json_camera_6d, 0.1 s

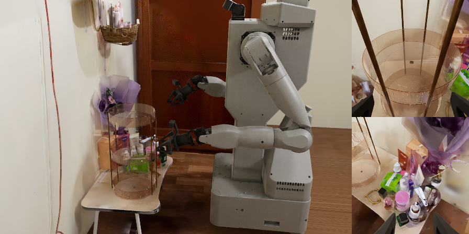R -31 -84 2041, -79 59 -14, -41 -35 84, 44. L -73 133 1673, -93 22 29, 20 -35 92, 89. Camera 1233, 0 -94 -34
{"right": {"position": [-0.031, -0.084, 2.041], "rotation": [-0.452, -0.725, -0.520, -0.406, -0.351, 0.843], "gripper": 0.044}, "left": {"position": [-0.073, 0.133, 1.673], "rotation": [-0.301, -0.912, -0.279, 0.203, -0.347, 0.916], "gripper": 0.089}}

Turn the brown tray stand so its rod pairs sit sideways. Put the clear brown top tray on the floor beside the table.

{"right": {"position": [-0.041, -0.099, 2.024], "rotation": [-0.426, -0.686, -0.590, -0.489, -0.374, 0.788], "gripper": 0.045}, "left": {"position": [-0.078, 0.131, 1.669], "rotation": [-0.297, -0.914, -0.276, 0.203, -0.344, 0.917], "gripper": 0.089}}
